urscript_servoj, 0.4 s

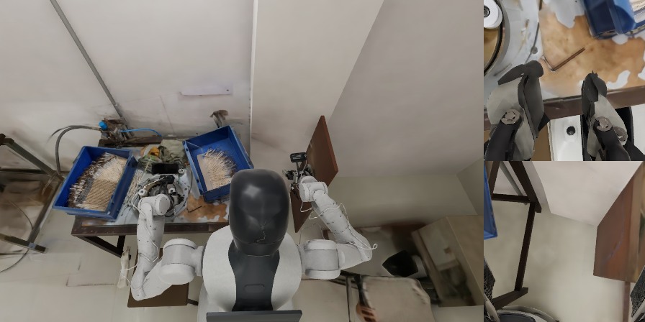R joints -66 -41 79 -134 -50 32 76, 459 -249 290, 79 10 -60, 12 -99 0, 120. L joints 95 -58 -113 -129 36 7 -88, 360 337 196, 52 -22 -83, -7 -97 22, 29. Camera -163 40 1395, 52 -2 -85, -3 -100 1
servoj([-1.1543, -0.7122, 1.3751, -2.3374, -0.8794, 0.5628, 1.3312]) # right
rq_move(0) # right
servoj([1.6547, -1.0177, -1.9712, -2.2552, 0.6366, 0.1273, -1.5282]) # left
rq_move(193) # left

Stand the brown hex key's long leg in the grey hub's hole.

servoj([1.4743, -0.6157, -1.7292, -2.0714, 0.3340, 0.4944, -1.5340]) # left
rq_move(195) # left
